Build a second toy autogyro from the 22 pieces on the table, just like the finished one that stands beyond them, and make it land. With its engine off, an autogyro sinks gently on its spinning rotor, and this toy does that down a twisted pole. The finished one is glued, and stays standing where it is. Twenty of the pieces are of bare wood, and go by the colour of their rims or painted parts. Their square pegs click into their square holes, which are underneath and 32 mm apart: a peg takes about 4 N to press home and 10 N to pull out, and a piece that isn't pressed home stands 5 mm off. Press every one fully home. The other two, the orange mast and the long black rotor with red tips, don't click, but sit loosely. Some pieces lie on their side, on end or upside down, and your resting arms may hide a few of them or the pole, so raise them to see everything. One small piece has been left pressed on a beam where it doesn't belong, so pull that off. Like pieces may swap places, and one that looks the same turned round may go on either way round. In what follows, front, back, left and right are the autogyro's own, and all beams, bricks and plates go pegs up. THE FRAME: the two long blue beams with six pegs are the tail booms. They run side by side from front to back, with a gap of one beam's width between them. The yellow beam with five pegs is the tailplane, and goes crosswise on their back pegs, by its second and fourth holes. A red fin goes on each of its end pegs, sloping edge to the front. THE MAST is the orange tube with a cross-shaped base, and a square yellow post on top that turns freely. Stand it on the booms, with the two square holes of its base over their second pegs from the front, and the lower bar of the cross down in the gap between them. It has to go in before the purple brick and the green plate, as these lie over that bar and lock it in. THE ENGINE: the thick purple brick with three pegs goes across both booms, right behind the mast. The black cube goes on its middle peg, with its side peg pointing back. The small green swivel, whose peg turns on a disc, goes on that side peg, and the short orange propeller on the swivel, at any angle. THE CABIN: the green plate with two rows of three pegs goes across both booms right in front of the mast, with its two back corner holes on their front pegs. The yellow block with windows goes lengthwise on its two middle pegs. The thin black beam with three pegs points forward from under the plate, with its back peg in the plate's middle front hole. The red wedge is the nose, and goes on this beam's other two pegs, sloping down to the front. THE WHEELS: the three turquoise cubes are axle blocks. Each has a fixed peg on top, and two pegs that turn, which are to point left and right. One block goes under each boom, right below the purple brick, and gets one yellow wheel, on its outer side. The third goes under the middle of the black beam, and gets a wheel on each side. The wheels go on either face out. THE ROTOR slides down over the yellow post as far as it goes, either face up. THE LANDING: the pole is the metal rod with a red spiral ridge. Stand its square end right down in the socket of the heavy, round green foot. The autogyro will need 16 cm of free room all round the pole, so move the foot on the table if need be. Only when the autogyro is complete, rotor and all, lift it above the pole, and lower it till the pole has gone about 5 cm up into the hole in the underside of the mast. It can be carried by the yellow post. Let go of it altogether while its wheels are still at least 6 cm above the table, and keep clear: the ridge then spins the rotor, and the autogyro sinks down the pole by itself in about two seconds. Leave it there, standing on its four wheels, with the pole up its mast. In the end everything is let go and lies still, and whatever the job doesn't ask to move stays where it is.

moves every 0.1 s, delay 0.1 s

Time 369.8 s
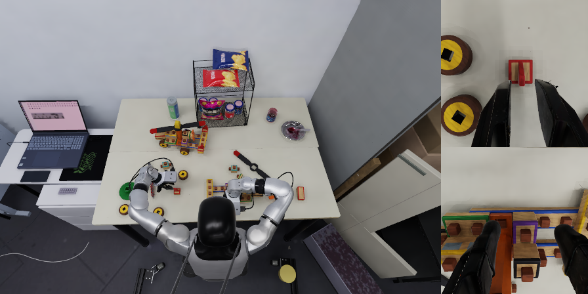C558 R517766340497600499400497494045e561705330 L447772360548588500500500400020e428716316

L508523499
L506521500
L504518500
L502513500
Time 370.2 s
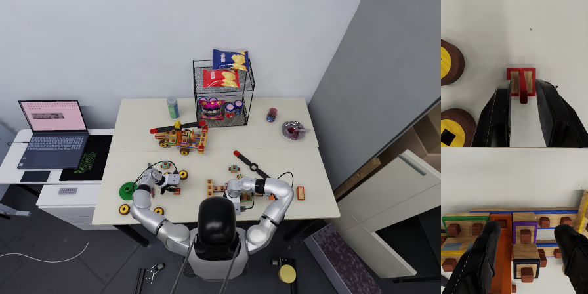C558 R517766340497600499400497493045e561705330 L450779360548588500499500400020e429719318

L502510499
L501507499
L501505499
L500504498
